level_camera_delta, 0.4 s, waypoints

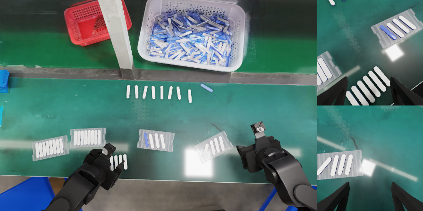R 269 806 106, -19 86 48, 94 1 35, 59. L -141 829 70, 36 77 52, 83 0 -56, 60. Camera 896, 0 96 28, 100 0 0

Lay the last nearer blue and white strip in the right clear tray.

R517496498503496501501 L500500500500500500501
